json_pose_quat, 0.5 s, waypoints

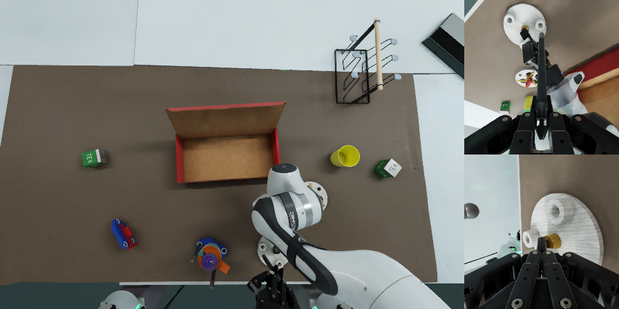R 247 -167 34, -79 -5 -61, 61 3 -79, 0. L 252 -120 263, 43 -28 -86, 57 82 2, 13. Camera 458 11 882, 15 -2 -99, 1 -100 2
{"right": {"position": [0.247, -0.167, 0.034], "rotation": [0.302, -0.616, -0.652, 0.322], "gripper": 0.000}, "left": {"position": [0.252, -0.120, 0.263], "rotation": [0.259, 0.290, 0.919, -0.071], "gripper": 0.013}}

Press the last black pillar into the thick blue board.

{"right": {"position": [0.247, -0.169, 0.024], "rotation": [0.299, -0.618, -0.653, 0.320]}, "left": {"position": [0.243, -0.070, 0.251], "rotation": [0.246, 0.297, 0.919, -0.079], "gripper": 0.000}}
